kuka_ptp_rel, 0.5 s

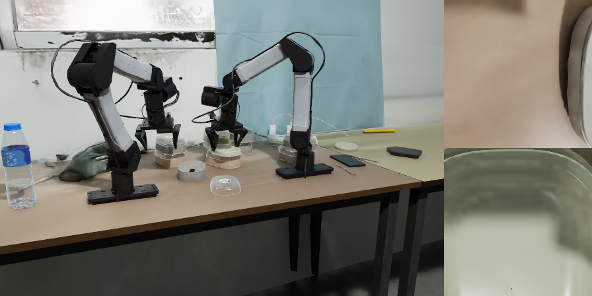R joints 51 90 60 -51 6 40, 201 -90 75, 17 4 -98, 18 -98 -1, 98. L joints -46 64 46 -58 -3 -24, 156 160 108, 21 -15 -97, -39 -92 5, 97. Camera -1132 434 429, 90 -35 -25, -36 -93 0

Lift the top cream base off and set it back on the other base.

R: PTP_REL {A1 0.17, A2 0.32, A3 -0.49, A4 0.52, A5 0.48, A6 0.10}
L: GRIP(98.1)
